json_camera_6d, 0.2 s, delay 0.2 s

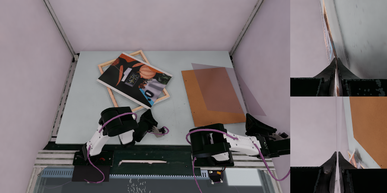R 503 95 833, 26 -68 68, -14 67 73, 2. L 29 89 1019, 55 -57 61, -13 67 73, 2. Camera 959, -2 -50 -87
{"right": {"position": [0.503, 0.095, 0.833], "rotation": [0.955, 0.286, -0.077, -0.143, 0.674, 0.725], "gripper": 0.002}, "left": {"position": [0.029, 0.089, 1.019], "rotation": [0.824, 0.482, -0.299, -0.126, 0.669, 0.732], "gripper": 0.002}}

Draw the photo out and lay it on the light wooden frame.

{"right": {"position": [0.503, 0.095, 0.833], "rotation": [0.955, 0.285, -0.079, -0.141, 0.675, 0.724], "gripper": 0.000}, "left": {"position": [0.026, 0.090, 1.021], "rotation": [0.826, 0.487, -0.283, -0.145, 0.669, 0.729], "gripper": 0.000}}
